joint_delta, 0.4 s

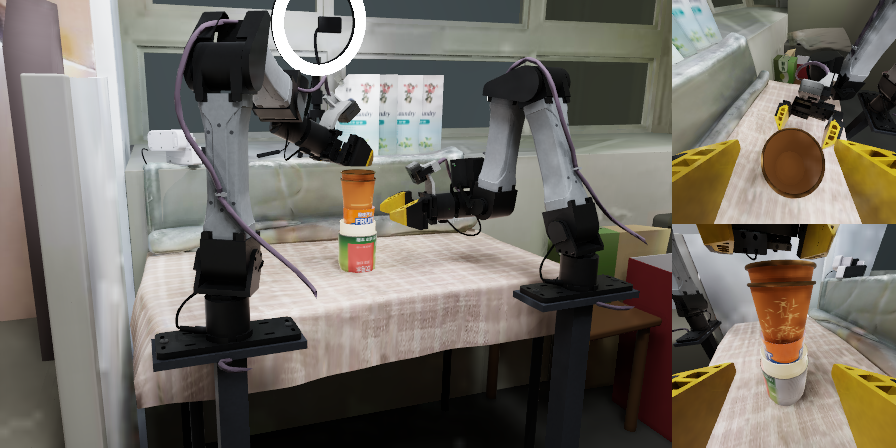R joints 14 110 27 74 -64 -7, 300 -81 122, 21 98 -6, 98 -21 -2, 94. L joints -30 92 67 -11 43 24, 320 -6 235, 19 -89 -43, -98 -21 1, 94. Camera -745 411 353, 92 -33 -22, -33 -94 0

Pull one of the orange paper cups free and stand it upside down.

R502501500504505502500 L494503506494509508500
